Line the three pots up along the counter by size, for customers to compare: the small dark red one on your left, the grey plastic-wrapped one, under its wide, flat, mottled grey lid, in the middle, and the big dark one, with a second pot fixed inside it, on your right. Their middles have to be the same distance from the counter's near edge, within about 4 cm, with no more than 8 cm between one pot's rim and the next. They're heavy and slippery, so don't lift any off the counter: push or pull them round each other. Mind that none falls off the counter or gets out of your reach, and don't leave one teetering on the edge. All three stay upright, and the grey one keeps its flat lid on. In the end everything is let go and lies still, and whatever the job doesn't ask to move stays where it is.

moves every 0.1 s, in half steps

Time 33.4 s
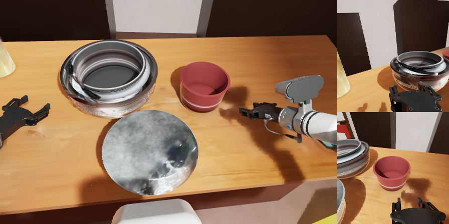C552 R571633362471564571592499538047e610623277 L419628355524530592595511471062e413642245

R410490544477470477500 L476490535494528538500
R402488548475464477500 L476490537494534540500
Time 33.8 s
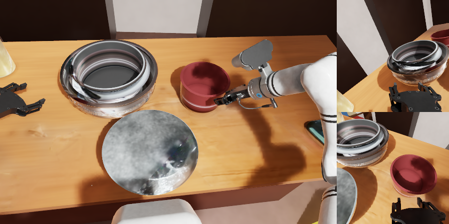C552 R549633373468583547577494564047e597601302 L414627363537542583576539447062e399627257

R400484544480466489500 L474488537506536536500
R408486538484474493500 L474486539509538534500
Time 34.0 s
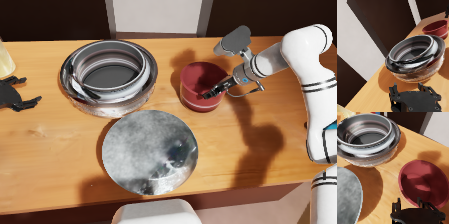C552 R543632376467586539570495571047e589594307 L412627366540544580565548441062e397621261

R429492529492482498500 L476484539509534526500
R443492522496488500500 L478482537511528521500
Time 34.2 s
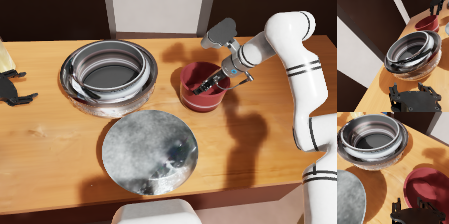C552 R534631380466588533564497577047e579587311 L409626370547546575548558434062e396612269

R471498513 L483484531509522514500
R486496505 L485488527506516510500
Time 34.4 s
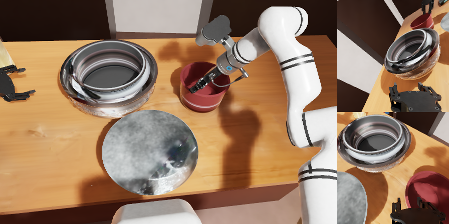C552 R532631381465588532563497578047e576585312 L407625373550547573539563433062e396605274

L491488516504508504500
L498490506
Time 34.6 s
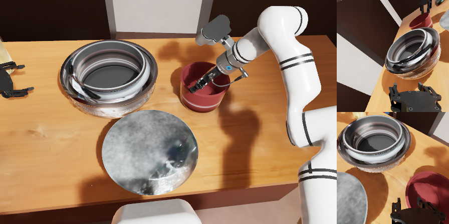C552 R531631381465588532563497577047e576585312 L406624374551547572538564433062e396601277

hold
hold
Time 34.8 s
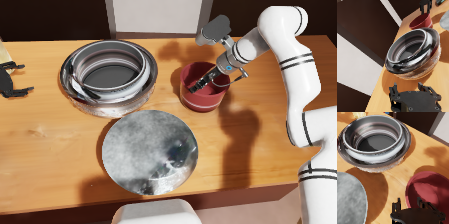C552 R532631381465588532563497578047e576585312 L406624374551546572538564433062e396601277

hold
R496522504 L506518506
R492542506 L511536515
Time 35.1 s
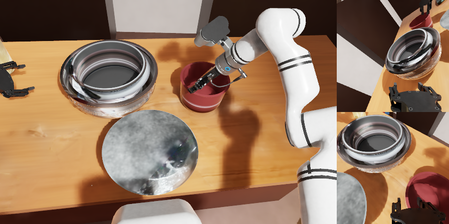C552 R531633381465588532563497578047e575587312 L407625375551546573537564433062e397602277

R490560508498502500466 L519566523
R488562509498502500466 L525582527496500500500
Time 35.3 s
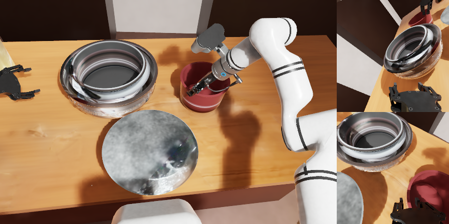C552 R530639382465588532563497577027e575590312 L408632378551546573537564433062e398605278

R488554509500500500478 L529590525
R488544507500500500495 L531586523
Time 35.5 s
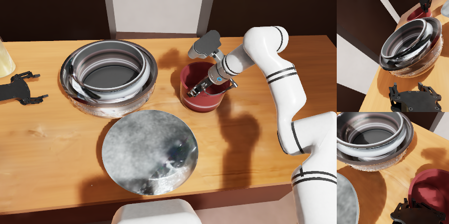C552 R529644384466588532564497577014e575593312 L411640380551547572537564433062e400609279

R496526494 L531580517
R505510482496498498500 L535572514
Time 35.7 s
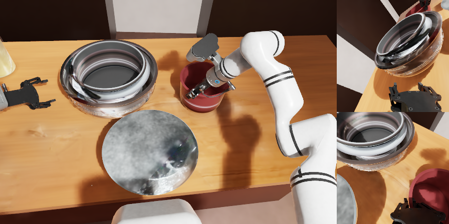C552 R529646384466588533564496577014e575595312 L414647382551547572537564432062e403612280

R518504463494498496500 L541548516498502498500
R526502449492500496500 L549528520e521518513
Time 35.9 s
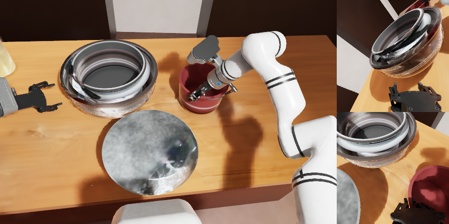C552 R529646381467589531563496577014e576596311 L416652383551548572537563432062e404615281

R535502433492500494500 L547508522500502496500
R537502424492500492500 L543506518
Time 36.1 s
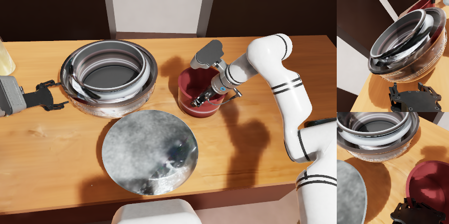C552 R533646373469590529563497577015e581598310 L422652386552547571538563432062e406617282

R538502418490500490500 L535504518502502502500
R540502418490500490500 L531502519504504508500
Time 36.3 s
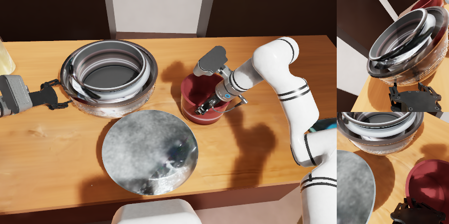C552 R536646365471592526563497577015e585600308 L424653388551547572536564432062e407618283

R538502416490500490500 L539500530508506510500
R538502418491500488500 L552496540509508512500
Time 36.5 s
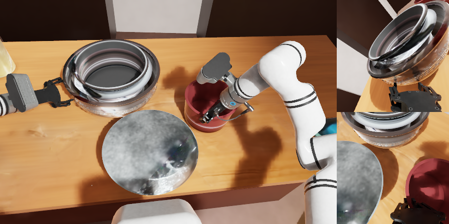C552 R538646359474593524563498577015e587601307 L425653390550548572533566433062e408618283

R536502417491500488500 L566494543510510510500
R538502418491500488500e541488482 L570490543510510508500
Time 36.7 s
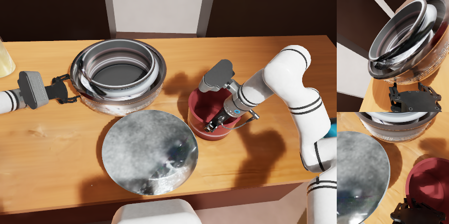C552 R541646349478595521563498577015e590601306 L431653395549548573527571435062e412618287

R538502418492500490500e547480478 L572492539508508504500
R542500418492500490500 L575494535506508504500
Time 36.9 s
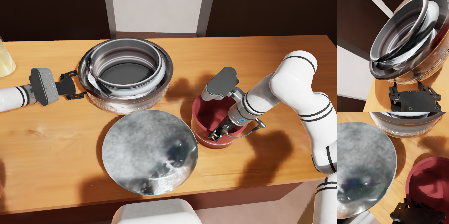C552 R543645343480596519563498577015e594599304 L435653398549548573525572436062e414617289

R540502420493500488500 L579494525502508502500
R537502424492500490500 L583494520500510500500
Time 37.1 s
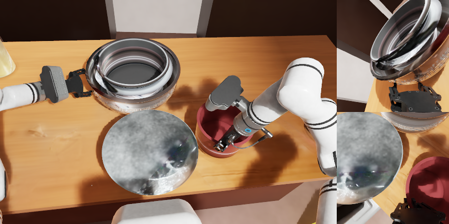C552 R547645333484597516563498577015e597598302 L443653402550548572523573436062e417617291

R529502439494498492500e539468478 L583494516502510498500
R526502455494500492500e541458476 L583494514500508496500
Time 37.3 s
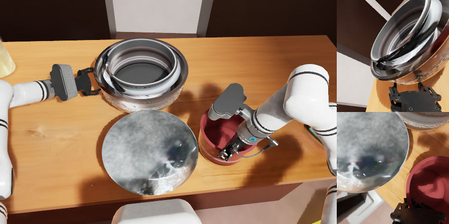C552 R549646328485598514562498578015e599597301 L448652403551548571521573435062e419617293

R519476477498502496521 L584496512498506494500
R515456489500502498521 L584492512498508496500
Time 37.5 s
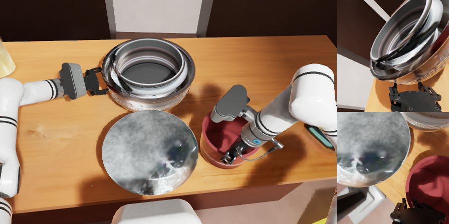C552 R551643325487598513563498578027e602591299 L456653405553548570521572434062e423617294

R510430494500500498514e508426490 L586490510500508496500
R510414492e507408486 L586492510500506494500
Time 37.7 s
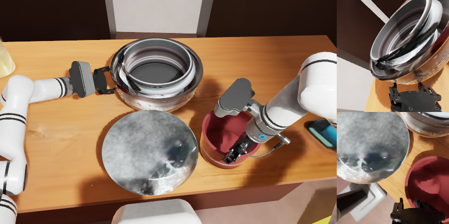C552 R551639324487598512562499578035e602587299 L461653405554549569520572433062e425617296

R487434471501506520527 L586492510500506494500
R464468442498510538527 L584490508500506496500
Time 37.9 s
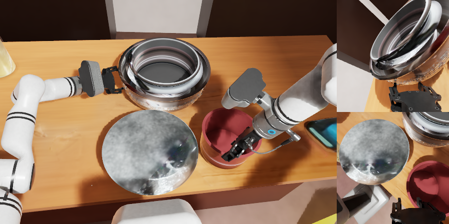C552 R548630321477597513564505577052e606582295 L470653407556548568521571433062e429617297

R465500430494510548517 L584490508
R465508436492510554500e576580409 L584490508
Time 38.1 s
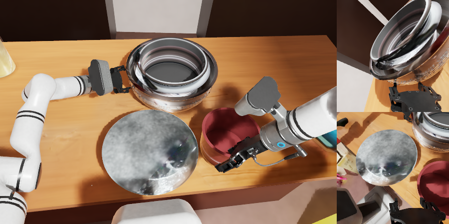C552 R544629314460591513564517575061e613589288 L476653408556548568520571433062e432617298

R469514441487512558500e562606399 L586490508
R468510445487510558500 L586488508
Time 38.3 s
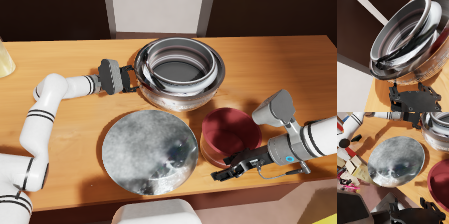C552 R540630309443581511561532572061e618599278 L483652409556548568520571433062e435617299

R468510445487508560500 L586488506
R466508446487506560500 L586490506502500498500
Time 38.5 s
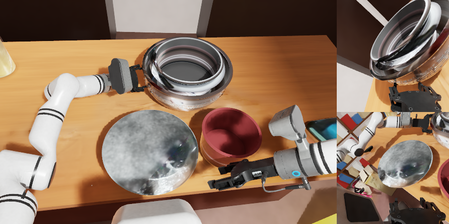C552 R538630305431572510556543571061e619610271 L488652409556548567520571433062e438617300

R468506453490506556500 L584490506504500500500
R470504459492504552500 L586488506
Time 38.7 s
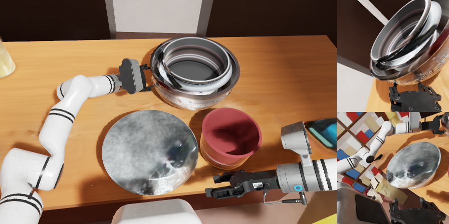C552 R534631299416554509545558569061e615625259 L496652411555548569520572433062e442617300

R475502467492504540500 L572490503504502500500
R483502471493502528500 L560490503
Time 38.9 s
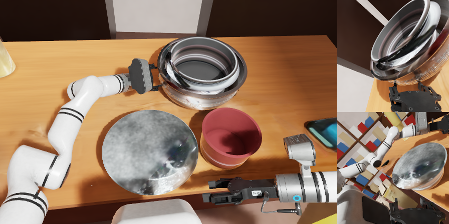C552 R532631297411545509539563567061e611632253 L501652411554548569520572434062e445617301

R491502484497500514500 L514490499
R496502492 L478490493
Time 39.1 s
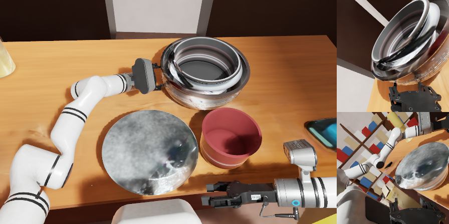C552 R531631295409539509535566566061e608635250 L503651411555547569520573434062e445617301

L448482492
R502502496 L432476493
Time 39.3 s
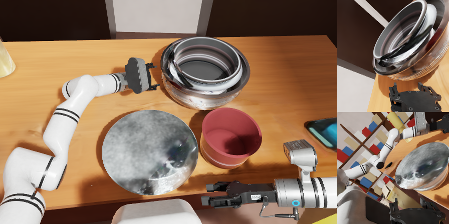C552 R531631295408539509535566566061e608635250 L498649410556547568520573434062e442618300

L425458487498494498500
L419450478496494498500
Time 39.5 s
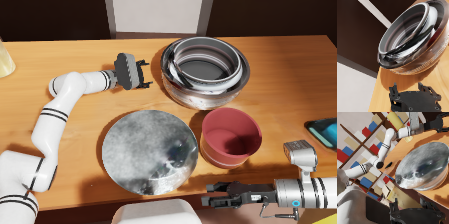C552 R531631295408539509535566566061e608635250 L493646408555547569522571433062e438618299

L404450462488488493500
L392454447479480485500
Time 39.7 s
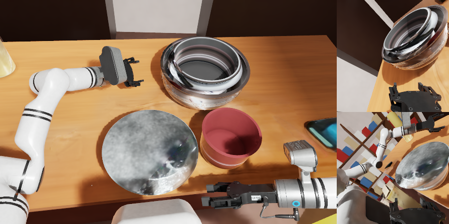C552 R531631295409539509535566566061e608635250 L485640405554549568527567431062e432618298

L386458441473474483500
L387460439469468479500
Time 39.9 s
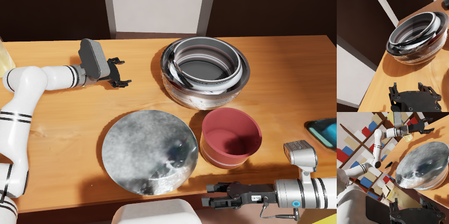C552 R531631295409539509535566566061e608635249 L471635397551553568542554427062e424618294

L389458439471466477500
L391460439471466477500
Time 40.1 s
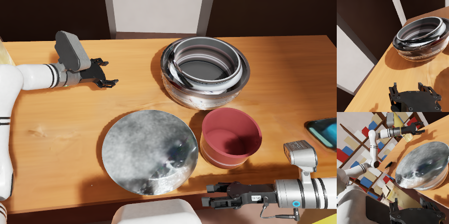C552 R531631294409539509535566566061e608635249 L461631391548556568555541428062e418616292

L391460439469464477500
L393456439471464477500
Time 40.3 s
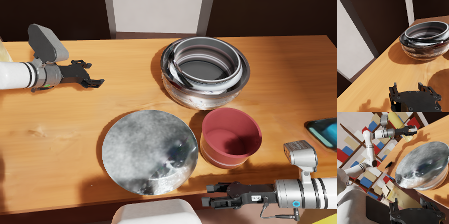C552 R531631294409539509535566566061e608635249 L453628386545558568565530430062e414614290

L393456439475464477500
L391458439475466477500
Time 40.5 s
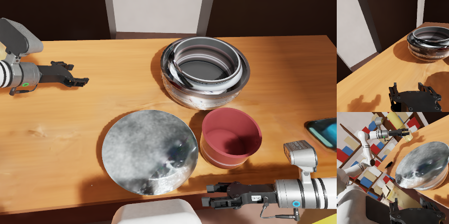C552 R531631294409539509535566566061e608635249 L440622378542561567578514439062e408610287

L400464444481472483500
L412466450487476487500
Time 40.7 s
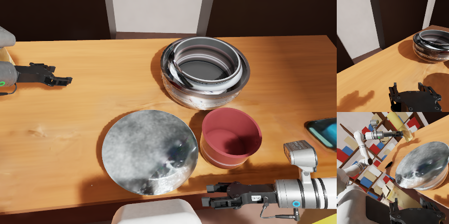C552 R531631294409539509535566566061e608635249 L432619374540563567583507445062e405607285

L434476461490484492500
L449482472494490496500
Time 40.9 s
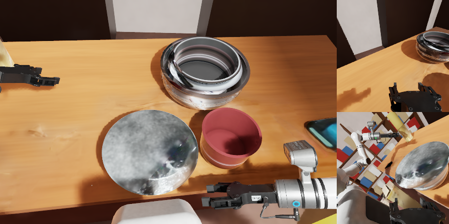C552 R531631294409539509535566566061e608635249 L424616369537564567587501450062e401604282

L475492487496496498500
L490498496
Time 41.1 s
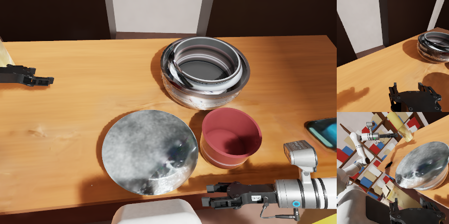C552 R531631294409539509535566566061e608635249 L422615368537564567587500452062e400603282

hold
hold
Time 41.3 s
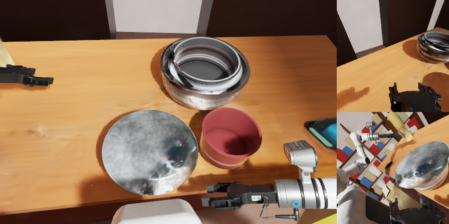C552 R531631294409539509535566566061e608636249 L422615368537564567587500451062e400603282

hold
R490520504
R480540505500500502500
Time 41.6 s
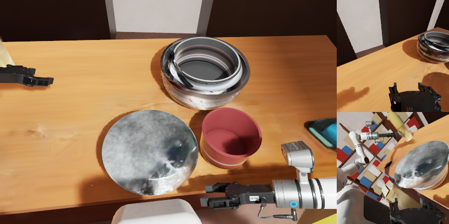C552 R530634295409540509535566567061e606637249 L422615368537564567587500451062e400603282

R466562509500500504500
R460574510500500506500
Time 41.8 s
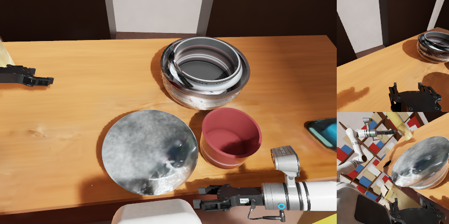C552 R526641296408539509534566567061e601641247 L422615368537564567587500451062e400603282

R465578514500502498500
R473578519500504490500
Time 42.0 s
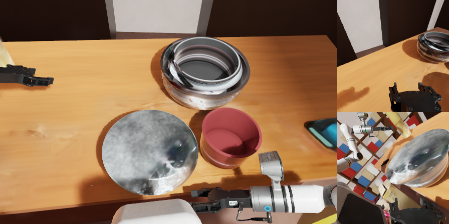C552 R523649297409541509536565567061e596645246 L422615368537564567587500451062e400603282

R473560527501504488500
R468542535500504490500
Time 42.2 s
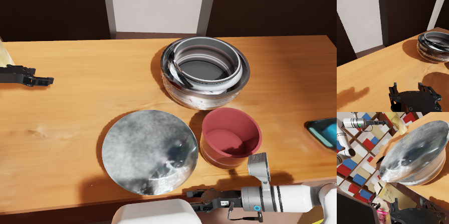C552 R522655299411545510539564567061e593646246 L422615368537564567587500451062e400603282

R464520538502502494500
R462506540
